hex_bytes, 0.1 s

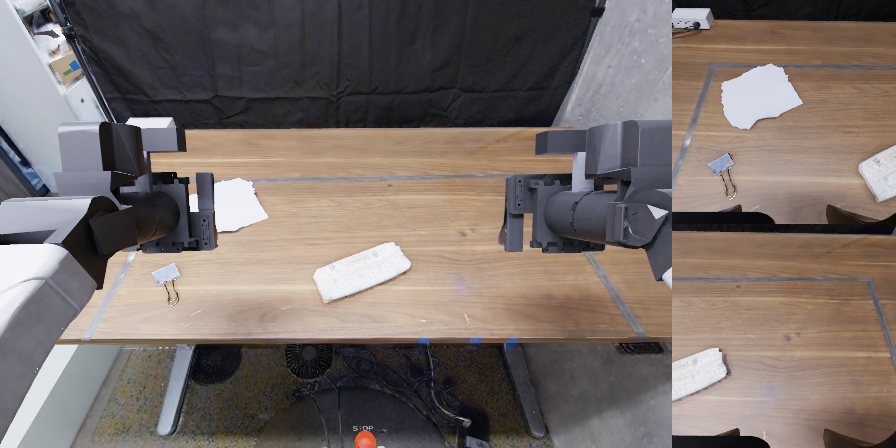R 286 406 353, 0 66 75, 100 -1 1, 73. L -222 395 351, -2 63 78, 100 0 2, 74. Camera 633, -1 72 69, 100 1 0

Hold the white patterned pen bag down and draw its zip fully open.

8017A087180D7C77F42987C187F8457FD85E7E62C0
